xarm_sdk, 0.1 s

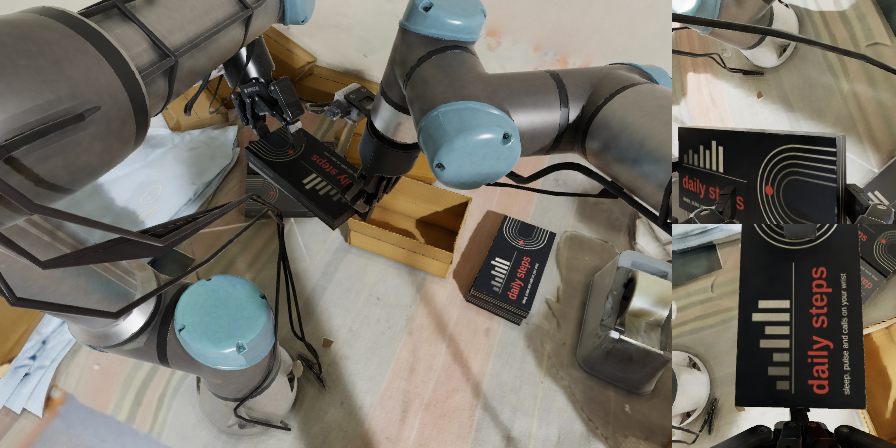R 247 294 228, -5 22 -97, 100 0 -5, 1. L 248 469 250, 2 -48 -88, 1 88 -48, 88. Camera -117 -1 702, 49 47 -73, 69 -72 0
right.set_servo_cartesian([247.2, 293.8, 227.6, -177.1, -12.9, 89.6])
right.set_gripper_position(7)
left.set_servo_cartesian([248.3, 468.9, 250.4, -151.1, 1.2, -179.7])
left.set_gripper_position(850)

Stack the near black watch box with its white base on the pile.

right.set_servo_cartesian([234.3, 285.2, 229.3, -176.7, -18.0, 80.0])
right.set_gripper_position(0)
left.set_servo_cartesian([264.0, 455.3, 251.6, -150.4, 0.5, -189.2])
left.set_gripper_position(846)
